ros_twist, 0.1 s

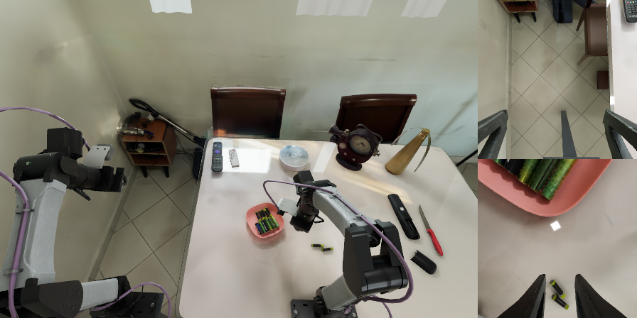R 264 -257 81, 3 1 -100, 88 -47 2, 26. L 277 356 305, 48 1 -88, -1 -100 -2, 90. Camera -109 -49 885, 64 2 -76, 4 -100 0

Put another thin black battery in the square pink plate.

right_twist: {linear: {x: -0.047, y: -0.096, z: 0.001}, angular: {x: -0.05, y: 0.03, z: 0.33}}
right_gripper: {position: 0.026}
left_twist: {linear: {x: 0.000, y: 0.000, z: 0.000}, angular: {x: 0.00, y: 0.00, z: 0.00}}
left_gripper: {position: 0.090}
